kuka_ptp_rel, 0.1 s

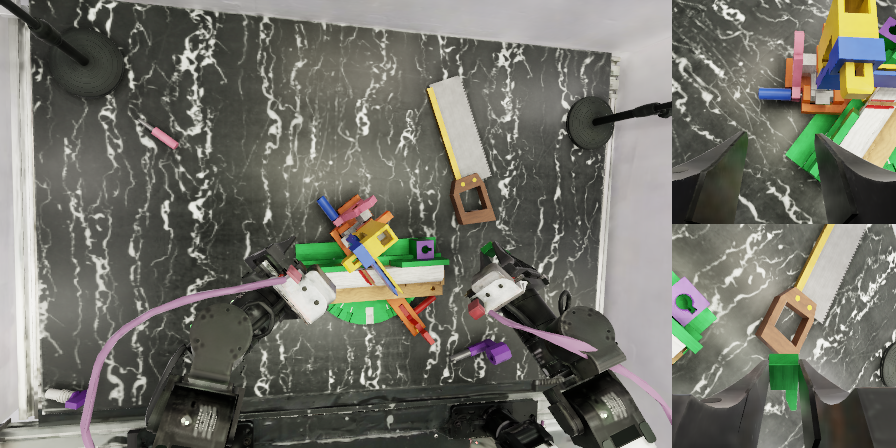R joints 20 80 56 -15 -1 -43, 378 -182 154, 72 29 -64, 68 -52 52, 22. L joints -14 82 55 -4 30 18, 376 129 174, 59 -68 -44, -76 -65 0, 50. Camera 458 179 723, -6 -18 -98, 2 -98 18

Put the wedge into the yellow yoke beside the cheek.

R: PTP_REL {A1 1.37, A2 0.44, A3 -0.13, A4 2.94, A5 0.32, A6 2.07}
R: GRIP(0.0)
L: GRIP(51.5)
